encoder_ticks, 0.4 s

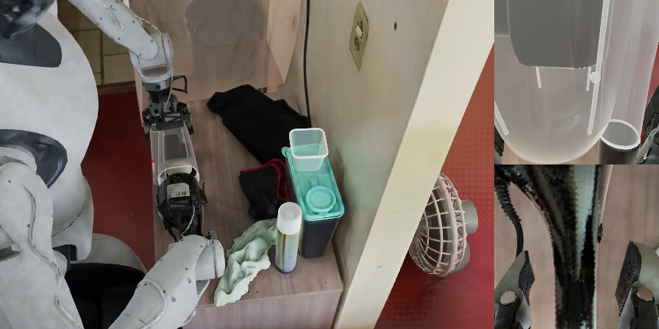R joints -56 -39 24 -105 -57 -34 34, 277 -66 57, 0 62 -79, 100 0 0, 70. L joints 83 -18 -47 -109 76 -38 -18, 242 283 49, 8 -38 -92, -100 -3 -8, 112. Camera 286 -775 1257, 10 61 -79, 99 -15 0
1414,1599,2325,851,1402,1659,2432,70,2987,1842,1510,803,2907,1610,1845,112

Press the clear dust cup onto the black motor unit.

1427,1567,2310,854,1411,1675,2503,29,2983,1844,1515,803,2905,1610,1846,73
